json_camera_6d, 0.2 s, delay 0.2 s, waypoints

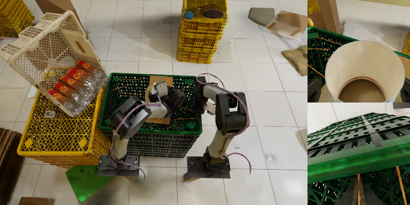R 252 47 1040, 0 46 89, -29 85 -44, 2. L 19 -71 998, -36 -60 71, 92 -35 17, 88. Camera 958, -1 -46 -89
{"right": {"position": [0.252, 0.047, 1.040], "rotation": [0.956, 0.260, -0.137, -0.294, 0.850, -0.438], "gripper": 0.002}, "left": {"position": [0.019, -0.071, 0.998], "rotation": [-0.143, -0.719, -0.680, 0.923, -0.345, 0.171], "gripper": 0.088}}

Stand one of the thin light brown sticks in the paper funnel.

{"right": {"position": [0.252, 0.047, 1.040], "rotation": [0.958, 0.252, -0.135, -0.286, 0.856, -0.431], "gripper": 0.001}, "left": {"position": [0.021, -0.074, 0.995], "rotation": [-0.142, -0.716, -0.683, 0.922, -0.346, 0.172], "gripper": 0.090}}
